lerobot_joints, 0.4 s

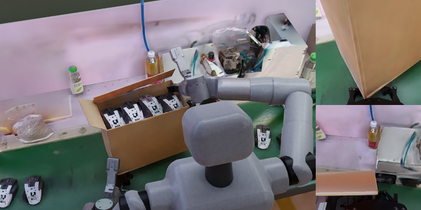R joints 89 28 -88 -102 130 17 -72, 544 -35 270, 73 9 -68, 14 -99 2, 4. L joints 37 47 9 -116 -37 3 2, 360 222 28, 83 -37 -43, -38 -92 5, 37. Camera -497 292 1440, 63 -16 -76, -24 -97 0
{"right_j1.pos": 89.4, "right_j2.pos": 27.9, "right_j3.pos": -88.4, "right_j4.pos": -102.1, "right_j5.pos": 129.9, "right_j6.pos": 17.1, "right_j7.pos": -72.5, "right_grip.pos": 6, "left_j1.pos": 36.9, "left_j2.pos": 47.3, "left_j3.pos": 8.6, "left_j4.pos": -115.7, "left_j5.pos": -36.6, "left_j6.pos": 3.2, "left_j7.pos": 2.4, "left_grip.pos": 52}

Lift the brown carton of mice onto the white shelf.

{"right_j1.pos": 93.1, "right_j2.pos": 24.2, "right_j3.pos": -91.4, "right_j4.pos": -101.5, "right_j5.pos": 130.6, "right_j6.pos": 11.3, "right_j7.pos": -73.5, "right_grip.pos": 0, "left_j1.pos": 34.2, "left_j2.pos": 50.1, "left_j3.pos": 5.5, "left_j4.pos": -112.4, "left_j5.pos": -39.0, "left_j6.pos": 0.9, "left_j7.pos": -3.4, "left_grip.pos": 51}
